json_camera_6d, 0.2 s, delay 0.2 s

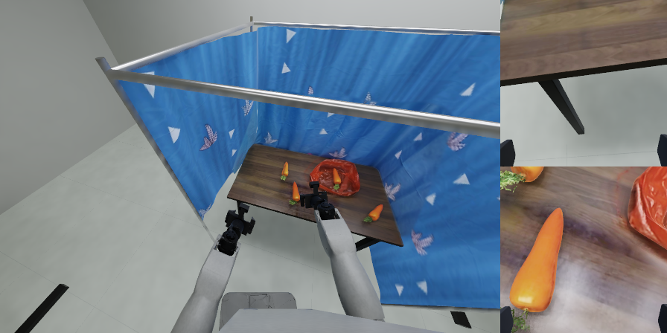R 336 161 845, 5 -18 98, 99 -13 -8, 89. L -35 248 757, 22 -17 96, 92 35 -15, 89. Base. Camera 861, 0 -66 -75
{"right": {"position": [0.336, 0.161, 0.845], "rotation": [-0.137, -0.975, -0.172, 0.989, -0.125, -0.077], "gripper": 0.089}, "left": {"position": [-0.035, 0.248, 0.757], "rotation": [0.312, -0.922, -0.231, 0.925, 0.350, -0.150], "gripper": 0.089}, "base": [0.000, 0.000, 0.000]}

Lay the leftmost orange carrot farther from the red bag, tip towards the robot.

{"right": {"position": [0.336, 0.161, 0.845], "rotation": [-0.139, -0.975, -0.171, 0.989, -0.127, -0.078], "gripper": 0.089}, "left": {"position": [-0.020, 0.260, 0.747], "rotation": [0.331, -0.913, -0.237, 0.911, 0.375, -0.172], "gripper": 0.089}, "base": [0.020, -0.002, 0.038]}
